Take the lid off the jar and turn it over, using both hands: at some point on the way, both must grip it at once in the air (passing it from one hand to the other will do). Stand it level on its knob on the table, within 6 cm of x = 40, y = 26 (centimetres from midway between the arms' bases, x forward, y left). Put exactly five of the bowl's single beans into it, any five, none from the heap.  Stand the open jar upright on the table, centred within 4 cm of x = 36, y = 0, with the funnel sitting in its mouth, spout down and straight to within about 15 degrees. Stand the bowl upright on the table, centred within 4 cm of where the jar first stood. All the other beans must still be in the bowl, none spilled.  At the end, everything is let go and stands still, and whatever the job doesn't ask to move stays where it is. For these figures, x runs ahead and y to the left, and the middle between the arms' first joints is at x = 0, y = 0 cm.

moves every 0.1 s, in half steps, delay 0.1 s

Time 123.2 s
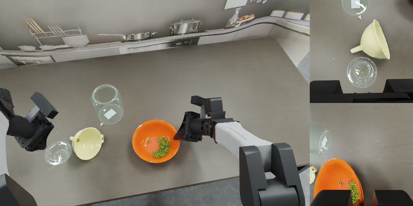C555 R518696349439569539578561513004 L408675331527592528571501429022

R506418592514502502496
R513442608514500502496
R521472601506500501496
R523482575
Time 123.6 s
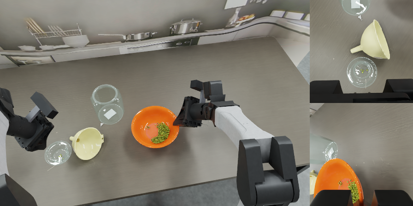C555 R518688361440569540578560514004 L408675331527592528571501429022

R523476579508498503496
R521466589511496504496
R520466583513496504496
R521474575511496506496
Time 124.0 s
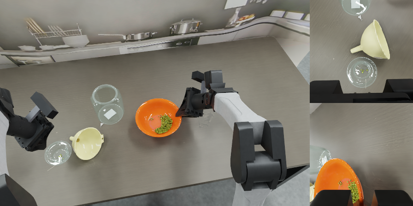C555 R521690372441570539579560513004 L408675331527592528571501429022

R519478564507496505496
R516480558507496505496
R513488543507498505496
R509492532509498506496
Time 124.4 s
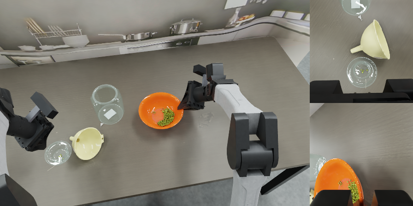C555 R523692380440571538579560513004 L408675331527592528571501429022

R508496526509498506496
R508494524509498506496
R509494520507498505496
R507496516507498505496
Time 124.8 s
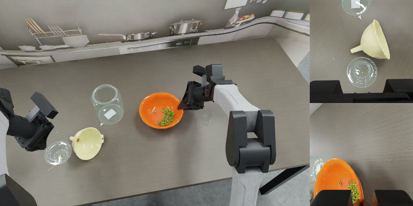C555 R523695382440570539579560514004 L408675331527592528571501429022

R507498516507498505496
R508500512505498505496
R509504506
R508502503
